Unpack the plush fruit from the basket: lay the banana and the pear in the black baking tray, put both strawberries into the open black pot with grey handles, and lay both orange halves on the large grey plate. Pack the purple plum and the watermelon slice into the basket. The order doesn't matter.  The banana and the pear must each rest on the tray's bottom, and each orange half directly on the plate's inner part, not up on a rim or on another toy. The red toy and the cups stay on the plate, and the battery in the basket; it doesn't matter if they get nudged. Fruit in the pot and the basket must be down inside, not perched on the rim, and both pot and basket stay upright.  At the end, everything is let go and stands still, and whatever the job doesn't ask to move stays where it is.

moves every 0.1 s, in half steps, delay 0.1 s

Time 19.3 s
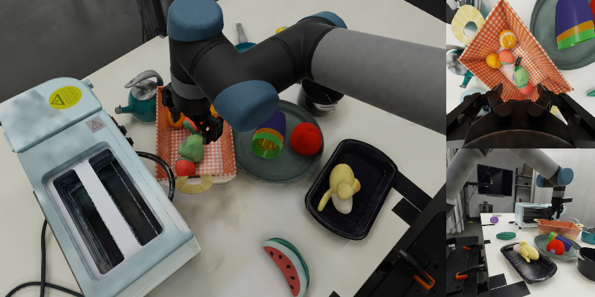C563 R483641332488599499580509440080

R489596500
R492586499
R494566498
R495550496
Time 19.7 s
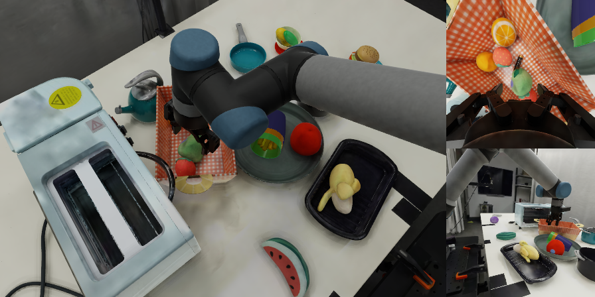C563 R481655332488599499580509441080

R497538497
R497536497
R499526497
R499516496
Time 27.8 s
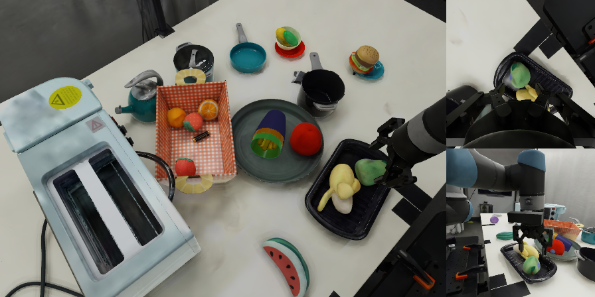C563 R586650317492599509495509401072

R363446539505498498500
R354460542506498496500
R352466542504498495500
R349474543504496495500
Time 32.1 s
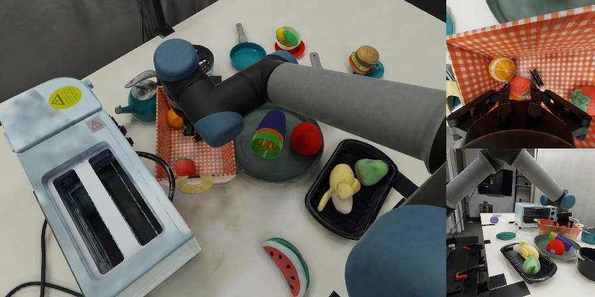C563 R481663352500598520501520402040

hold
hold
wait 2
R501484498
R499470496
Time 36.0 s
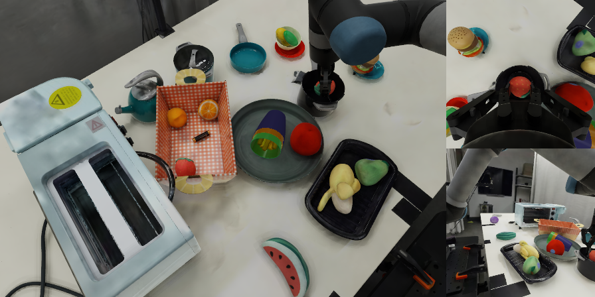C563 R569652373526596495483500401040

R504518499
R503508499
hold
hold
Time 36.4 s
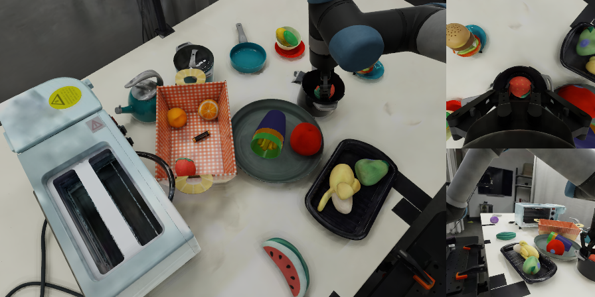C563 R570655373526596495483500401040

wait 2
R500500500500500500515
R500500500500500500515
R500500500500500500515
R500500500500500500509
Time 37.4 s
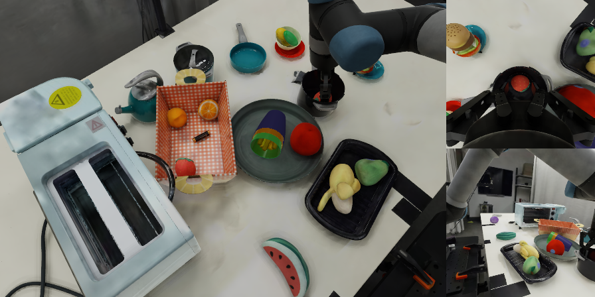C563 R570655373526596495483500401055

R497488501
R494476500
R484446503
R477422505
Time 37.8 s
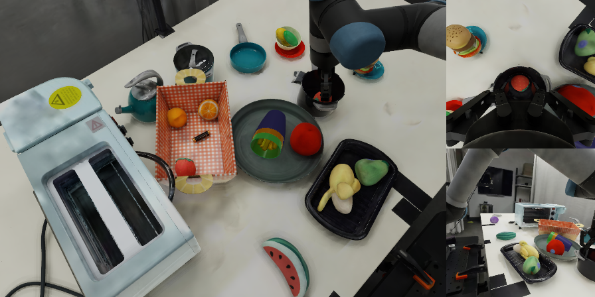C563 R570653373526596495483499401055

R456414493499492504500
R438422478497484509500
R403440451489464519500
R382452438486450527500
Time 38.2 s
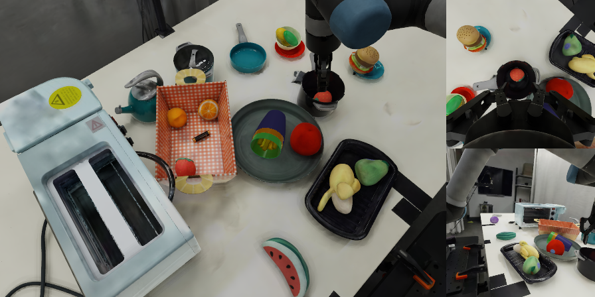C563 R562641370523597494490496401055

R368470422484432535500
R369478420484426539500
R368486416486418546500
R368486418489416549500
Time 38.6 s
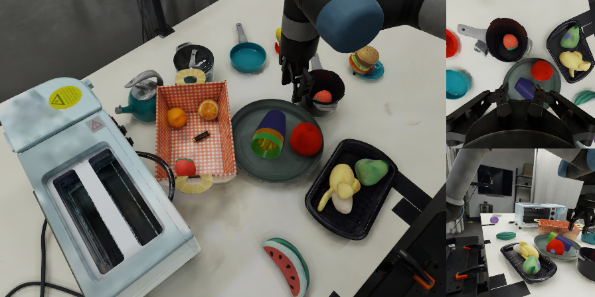C563 R539637357505599489533488407055

R368488416497414550500
R368488416501416551500
R368490416508422549500
R370488417509428548500
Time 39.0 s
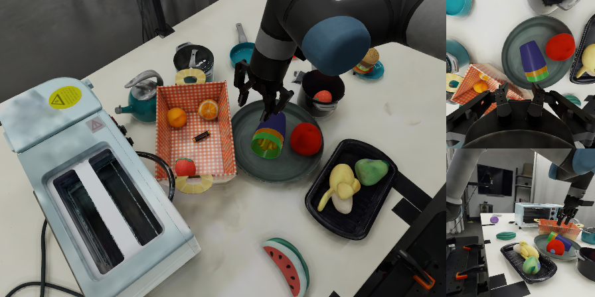C563 R515637342481596482578504438055

R381488422511442540500
R392488428510452533500
R420490449507470522500
R443490463506482513500
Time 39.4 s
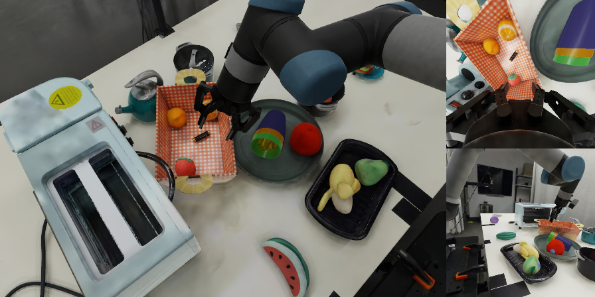C563 R495636329465591477591528469055

R472494482502494505500
R487496489
R497496497
R497496497
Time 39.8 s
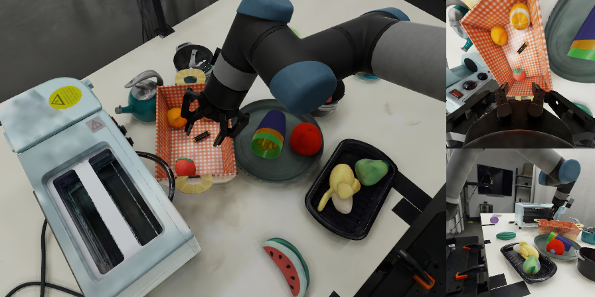C563 R490636325463590477591532474055

R497494497
R497496497
R498496499
R498496499
R498496499
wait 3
R493514495
R484528490
R469564479499500496500
R459592473499502491500
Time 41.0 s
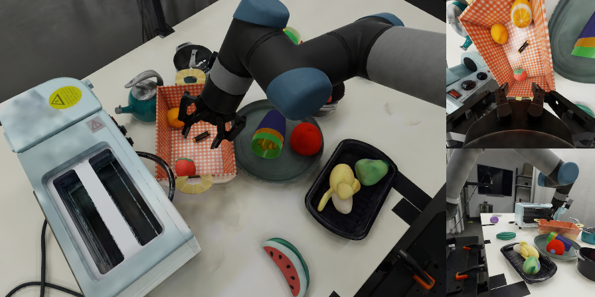C563 R487638324462590477591532475055

R457606470498502493500
R463602472
R476578479
R483558483
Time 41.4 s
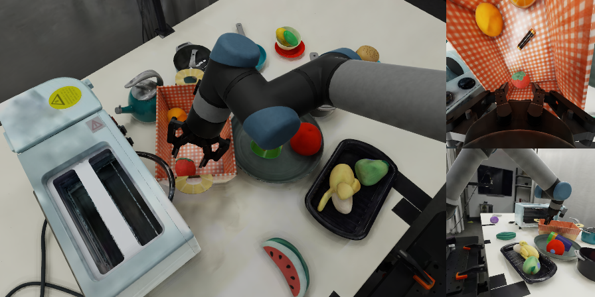C563 R480654320465591477592529474055

R491540488
R491540488
R496528492
R499518496
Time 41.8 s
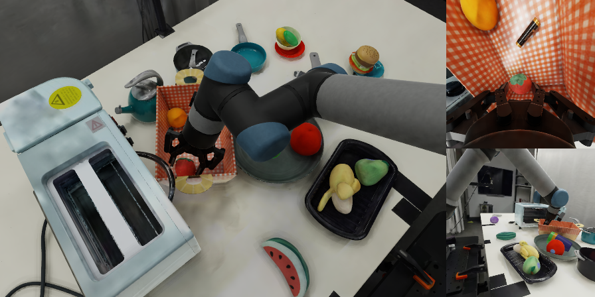C563 R478661318465591477592529474055

R503510497
R503510497
R503510497
R501506498
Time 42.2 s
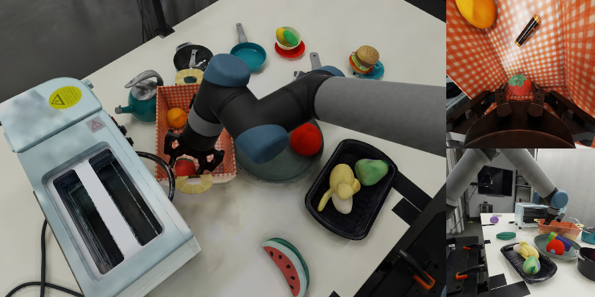C563 R478662317465591477592529474055

R500504500
hold
hold
hold
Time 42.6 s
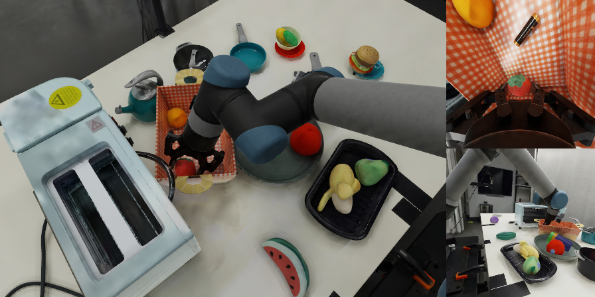C563 R478662317465591477592529474055

hold
R500500500500500500460
R500500500500500500460
R499500502500500500460
R499500502500500500460
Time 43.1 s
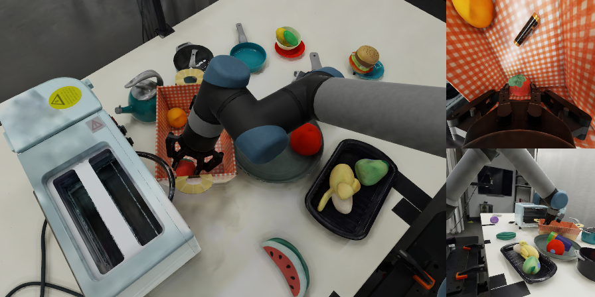C563 R478662317465591477592529474040

R500500500500500500460
R500500500500500500460
R500498500
R505486504
R511474506
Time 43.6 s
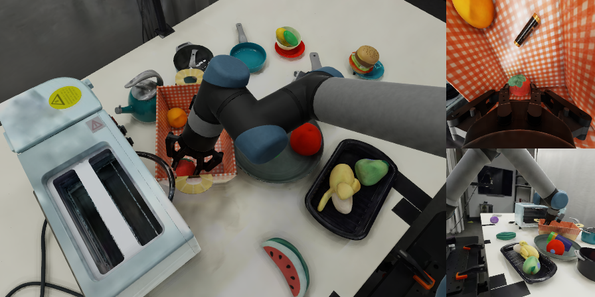C563 R478662317465591477592528474040

R522444516
R528420523
R540392531
R547378535
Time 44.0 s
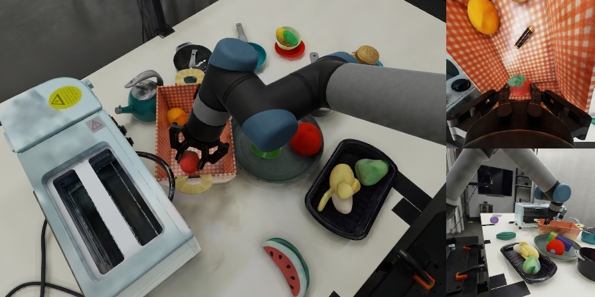C563 R482653320466591476592528474040

R571390550499514497490
R591410561498526495490
R615440572494542492490
R624452575493550491490
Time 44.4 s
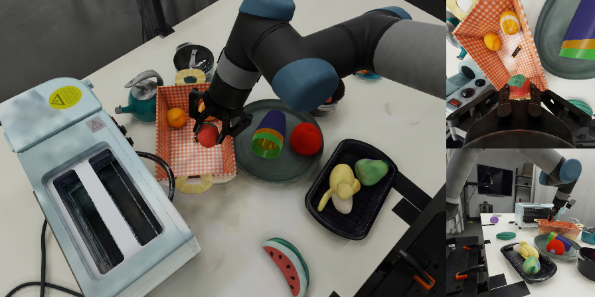C563 R495636329465591478590525464040

R633470580489560490490
R633478580488564492490
R634490578488568492490
R634496578487570493490
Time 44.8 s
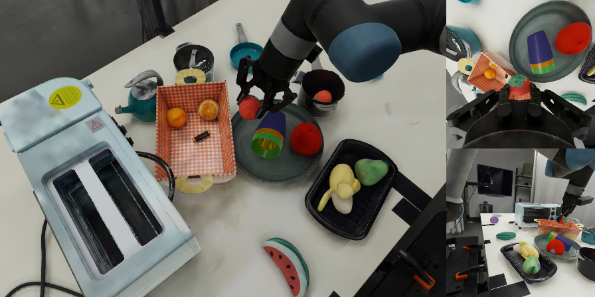C563 R519631343464592485571517432040

R634502578487570493490
R634506578487568495490
R632512578488564498490
R632516578487562500490
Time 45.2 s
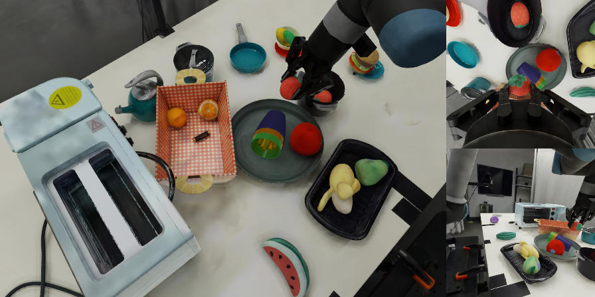C563 R543632357463592493535507407040

R621520572489550500490
R614522567492542499490
R583516548496526501490
R558512533496518501490
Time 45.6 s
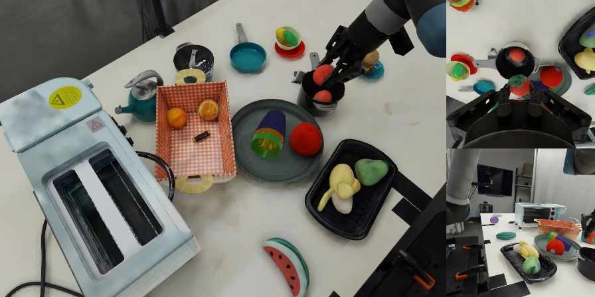C563 R564636370461592499505501400040

R526504516497506501490
R512502508
R503498503
hold
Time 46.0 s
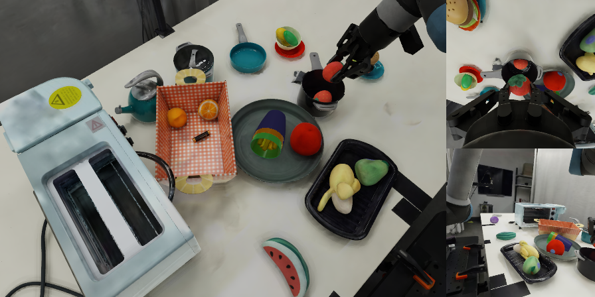C563 R569637373461592499501500400040

hold
hold
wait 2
R494516500
R489532500
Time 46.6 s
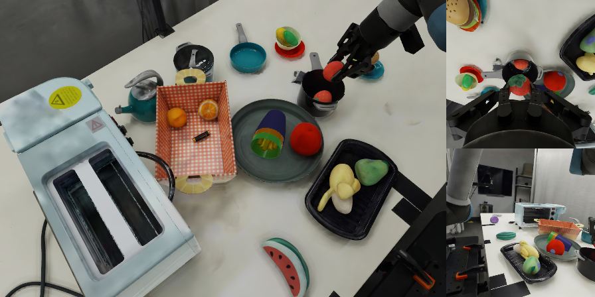C563 R569637373461592500500500400040

R479560499
R471576498
R472568496
R475550498
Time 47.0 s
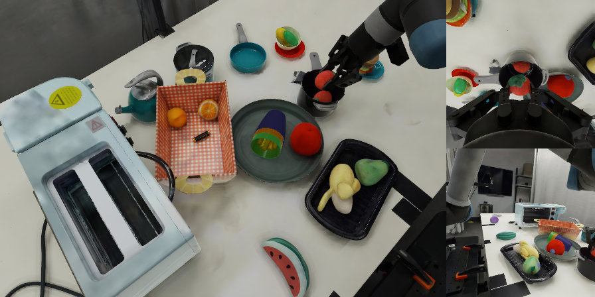C563 R566647374461592500500500400040

R482534496
R482532496
R489520496
R491510497
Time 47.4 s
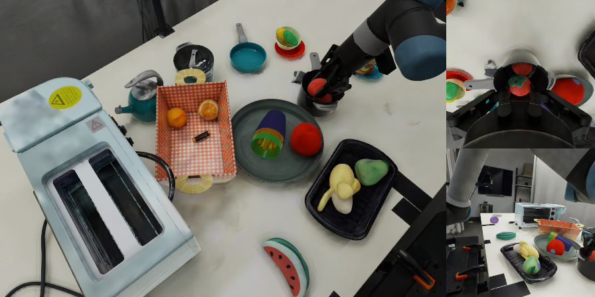C563 R564653374461592500500500400040

R493502495
R495502496
R495502496
R497500497
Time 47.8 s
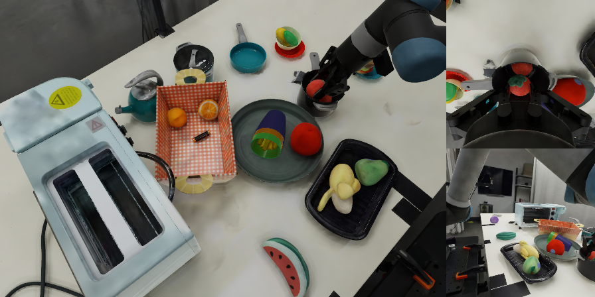C563 R563654374461592500500500400040

hold
hold
hold
hold
R500498500501500498515
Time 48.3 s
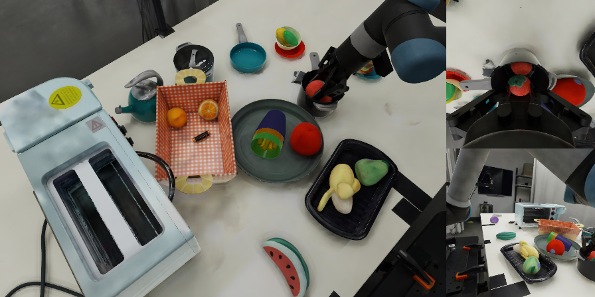C563 R563654373461592499500500400040

R500498500501498498515
R500498500500498500515
R500498500500500500509
hold
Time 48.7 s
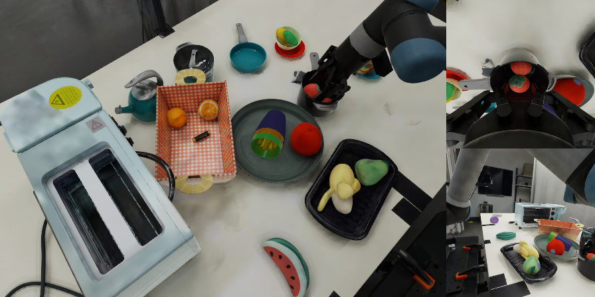C563 R563654373461592499501499400055

hold
hold
hold
R506488502
R510476501
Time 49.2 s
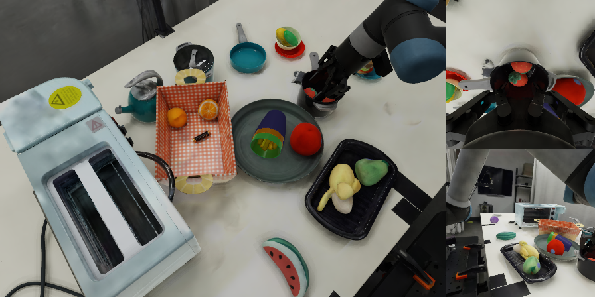C563 R563654373462592499501499400055

R518452502
R521436501
R492430493503500499500
R459434484506500496500
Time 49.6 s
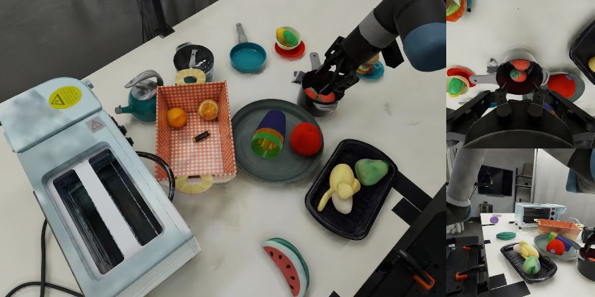C563 R565646373462592499501499400055

R412446473507500492500
R387456467508500488500
R365470461509498486500
R363476461512498483500
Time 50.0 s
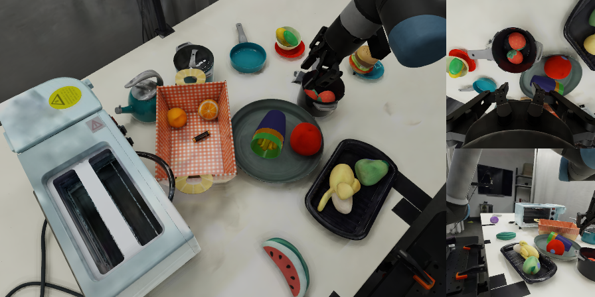C563 R549636368467594503501504400055

R361484462512498483500
R361488462515498482500
R360496464515498482500
R359502461514498479500
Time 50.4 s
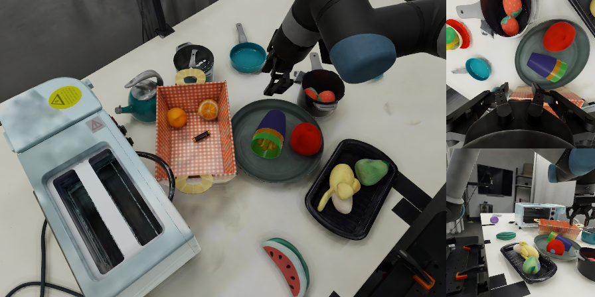C563 R524633361477597511503512401055

R360508464513498481500
R359512461511498481500
R361518462510498482500
R359520461510500484500
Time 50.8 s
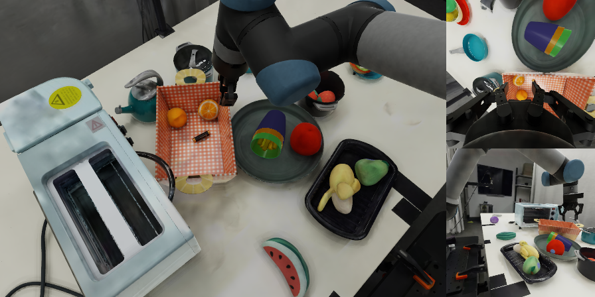C563 R498633354489597519507520402055

R372522466508500488500
R382522467506500489500
R417520475503498492500
R441518481
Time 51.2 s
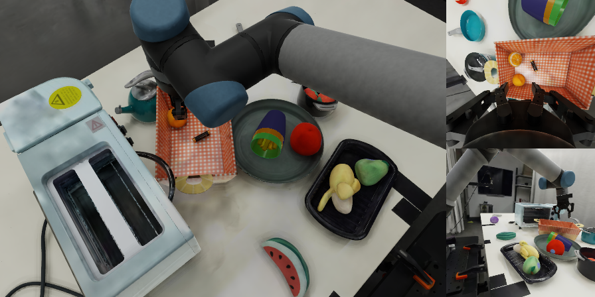C563 R475635348496597524509525404055

R475514491
R489512496
R498510499
R500508500
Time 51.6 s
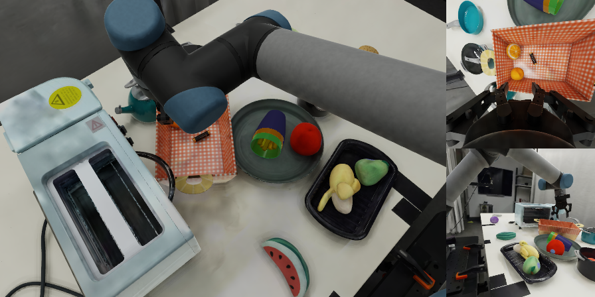C563 R470636347497597525510525404055

R500506500
hold
hold
hold
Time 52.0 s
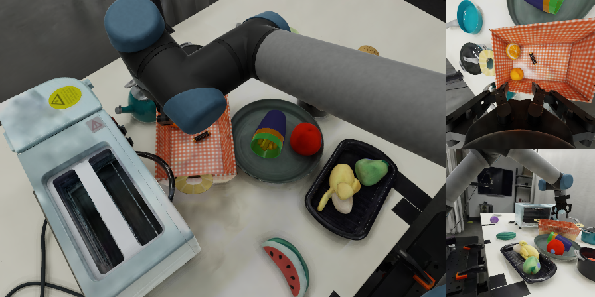C563 R470637347497597525510525404055

hold
R499514502501500498514
R500526506500500500514
R499560515500500500512
R498584523
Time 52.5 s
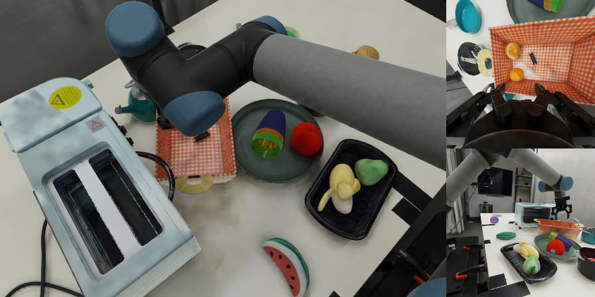C563 R470640347497597525510525404069

R498592523503498499500
R501582522
R503560516
R502544513
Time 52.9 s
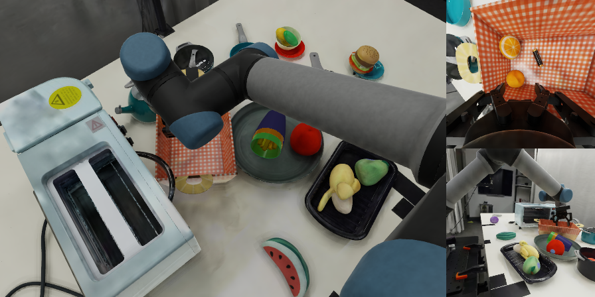C563 R469655351497597526511526404069

R502530511
R502528511
R503516510
R502506507
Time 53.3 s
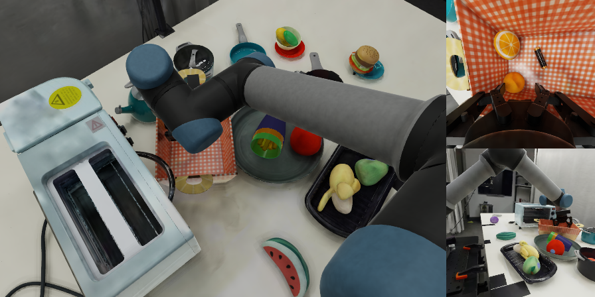C563 R469661352498597526511526404069

R502500505
R502498505
hold
hold
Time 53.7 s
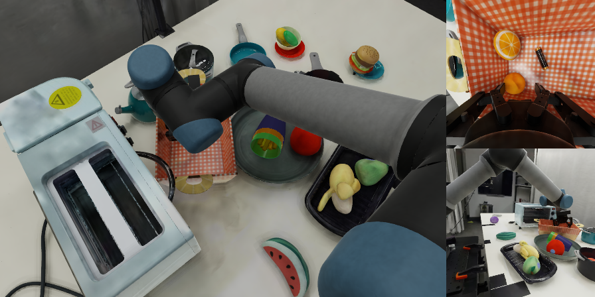C563 R469662353497597526511526404069

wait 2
R503502484
R507506468
R510506455
R509502450
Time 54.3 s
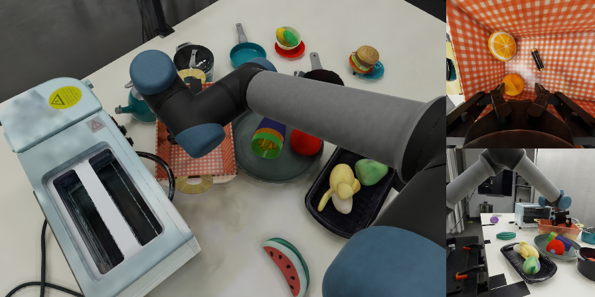C563 R470663350497597525511526404069

R504498465
R500496483
R498496495
R498496495
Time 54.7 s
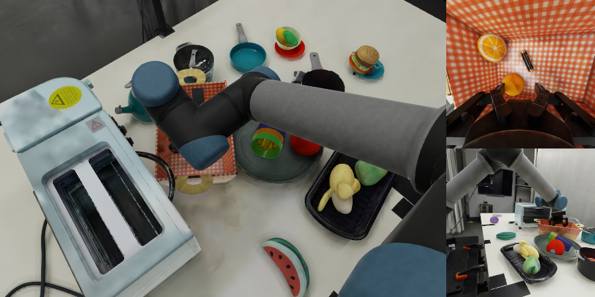C563 R471663345497597526511526404069

R498496495
R497496497
R499496497
hold
hold
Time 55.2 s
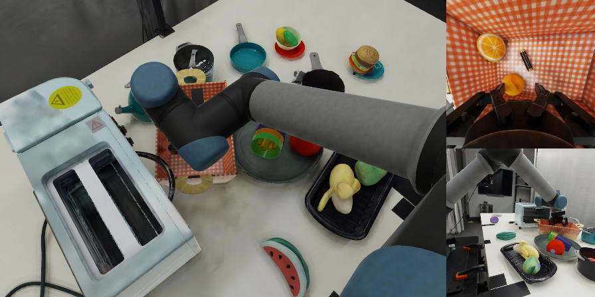C563 R471663344497597526511526404069

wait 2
R497502520490502499500
R497504539482502498500
R498510535475502498500
R501516515475500498500
R504514501484500499500
